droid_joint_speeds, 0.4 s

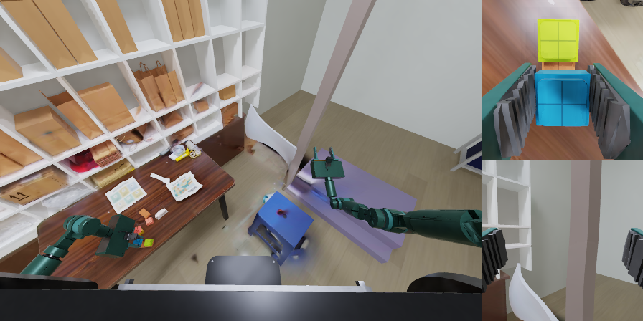R joints -71 75 114 -11 -9 -76 12, 677 -452 244, 94 0 33, 0 -100 1, 80. L joints 101 74 -95 -97 -29 84 72, 236 507 63, 1 -21 -98, -99 -10 1, 32. Torso joints 11. Base. Camera 61 1 891, 64 1 -77, 1 -100 -1

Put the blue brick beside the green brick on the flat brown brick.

[0.00, 0.00, 0.00, 0.00, 0.00, 0.00, 0.00, 0.00, -0.01, 0.01, 0.03, 0.00, 0.02, -0.01, -0.01, 0.67, 0.000, 0.000, 0.000, 0.000]
